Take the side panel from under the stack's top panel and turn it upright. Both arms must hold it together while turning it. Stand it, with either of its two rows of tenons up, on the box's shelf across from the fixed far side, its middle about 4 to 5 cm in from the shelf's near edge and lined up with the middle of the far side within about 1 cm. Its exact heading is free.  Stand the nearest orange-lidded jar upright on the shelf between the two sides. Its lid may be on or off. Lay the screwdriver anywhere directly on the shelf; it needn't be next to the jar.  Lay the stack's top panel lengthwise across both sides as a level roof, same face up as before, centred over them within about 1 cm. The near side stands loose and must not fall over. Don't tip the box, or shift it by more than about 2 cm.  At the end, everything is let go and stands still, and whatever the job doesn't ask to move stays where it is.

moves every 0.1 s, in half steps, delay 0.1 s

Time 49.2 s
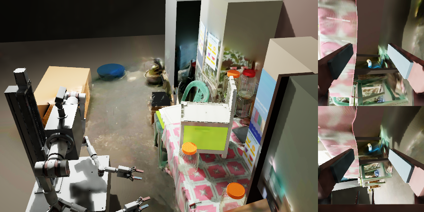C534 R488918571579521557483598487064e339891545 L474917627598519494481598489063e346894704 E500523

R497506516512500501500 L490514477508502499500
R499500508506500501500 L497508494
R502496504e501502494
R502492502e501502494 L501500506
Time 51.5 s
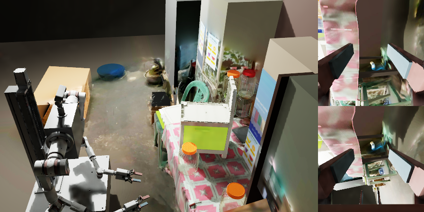C534 R487917574579518558482598494064e338888547 L472915622598517493482598495062e345890700 E500523

R500464500e502464500 L500464500e500464500
R500466500e500464498 L500464500e500464502
R500464502e500466498 L500464502e500466502
R500464500e500466500 L500464500e500466502
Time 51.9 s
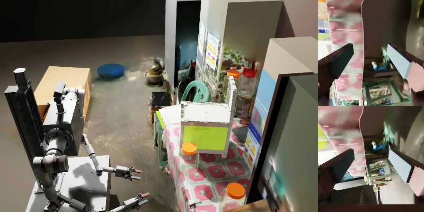C534 R487910574579518558482598494064e338881547 L472908622598517493482598495062e345883700 E500523

R500464500e502464500 L500466500e500464500
R500464500e502464500 L500466500e498464500
R500464500e502464500 L500464502e500464500
R500466500e502464500 L500464500e500464502
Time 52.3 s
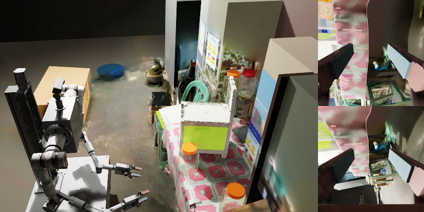C534 R487902574579518558482598494064e338874547 L472901622598517493482598495062e345876700 E500523

R500464500e502464500 L500464500e500464500
R500464500e500464500 L500464500e500464500
R500464500e502464498 L500464500e500464500
R500464500e500464498 L500464500e500464500
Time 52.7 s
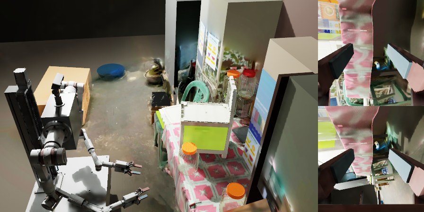C534 R487895574579518558482598494064e338867547 L472894622598517493482598495062e345869700 E500523

R500464500e502464500 L500464502e500464500
R500464500e502464500 L500464502e500464502
R500464500e502464500 L500464500e500464500
R500464500e502466500 L500464500e500464500
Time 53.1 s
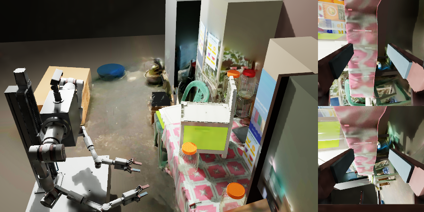C534 R487888574579518558482598494064e338860547 L472887622598517493482598495062e345862700 E500523

R500464500e502466500 L500464500e500464500
R500464500e502464498 L500464500e500464500
R500464500e502464498 L500466500e500464500
R500464500e502464500 L500466500e500464500
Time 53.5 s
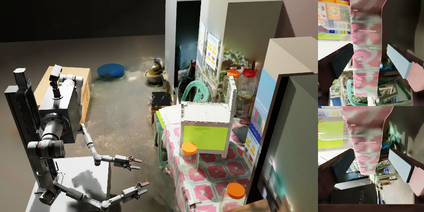C534 R487881574579518558482598494064e338853547 L472880622598517493482598495062e345855700 E500523

R500464500e502464500 L500464500e500464500
R500464500e502464500 L500464500e500464500
R500464500e502466498 L500464500e500466500
R500464500e502466498 L500464500e500466500
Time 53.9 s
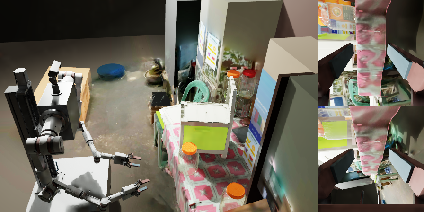C534 R487874574579518558482598494064e338846547 L472873622598517493482598495062e345848700 E500523

R500466500e502464500 L500464500e500464500
R500464500e502464500 L502464500e500464500
R500464500e502464500 L500464500e500464500
R500464500e502464498 L500464502e500464502
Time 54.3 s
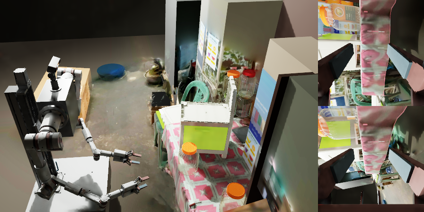C534 R487867574579518558482598494064e338839547 L472867622598517493482598495062e345841700 E500523

R500464500e502464498 L500464500e500464502
R500466500e502464500 L500464500e500464500
R500464500e502464500 L500464500e498464500
R500464500e500464500 L500464500e498464500
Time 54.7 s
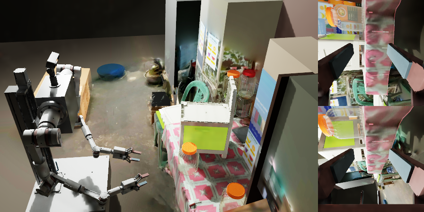C534 R487860574579518558482598494064e338832547 L472859622598517493482598495062e345834700 E500523

R500464500e502466498 L500464500e500464500
R500464500e500464498 L500464500e500464502
R500464500e502464500 L500464500e500464502
R500464500e502464500 L500464500e500464500
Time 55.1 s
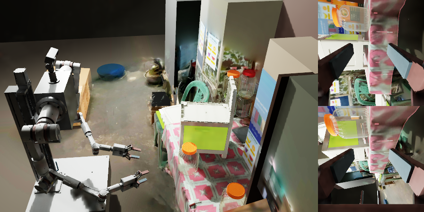C534 R487853574579518558482598494064e338825547 L472852622598517493482598495062e345827700 E500523

R500464500e502464500 L500464500e500464500
R500466500e502464500 L500464500e500464500
R500464500e502466500 L500464500e500466500
R500464500e500466498 L500464500e500466500
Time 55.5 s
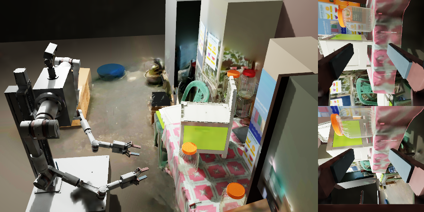C534 R487846574579518558482598494064e338818547 L472845622598517493482598495062e345820700 E500523

R500464500e502464498 L500466500e500464500
R500464500e502464500 L500466500e500464500
R500476500e502476500 L500476500e500476502
R500490500e502490500 L500490500e498490502
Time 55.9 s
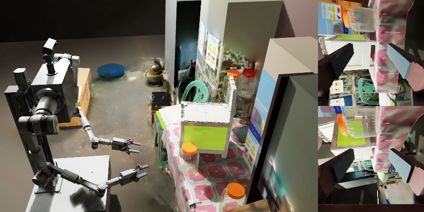C534 R487840574579518558482598494064e338812547 L472839622598518493482598495062e345814700 E500523

Re502498498 Le498498500
Re502498498 Le500498502
Re502498500 Le500498502
Re502498500 Le500498500
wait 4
B505499500
B509497500
B514496501
B517495500
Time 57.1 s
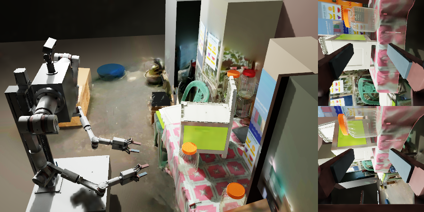C534 R488839574579518558482598494064e339811547 L473839622598518493482598495062e346813700 E500523

B518494500
B519494500
B519494500
B519494500
